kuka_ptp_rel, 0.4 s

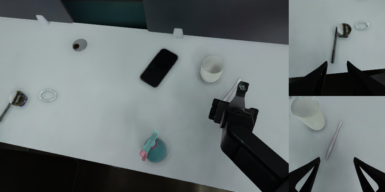R joints 80 140 -65 -85 -121 -50 29, 604 -292 78, 54 -11 -83, -19 -98 0, 86. L joints 82 -83 -93 72 89 -20 -38, 461 582 78, 65 -11 -75, -16 -99 1, 51. Camera 326 -126 830, 37 16 -92, 13 -98 -12

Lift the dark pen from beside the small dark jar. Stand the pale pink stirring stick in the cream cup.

R: PTP_REL {A1 0.08, A2 -0.05, A3 -0.25, A4 0.08, A5 0.31, A6 -0.08, A7 0.39}
R: GRIP(86.7)
L: PTP_REL {A1 0.01, A2 -0.10, A3 0.10, A4 0.09, A5 -0.07, A6 -0.03, A7 -0.05}
L: GRIP(51.0)
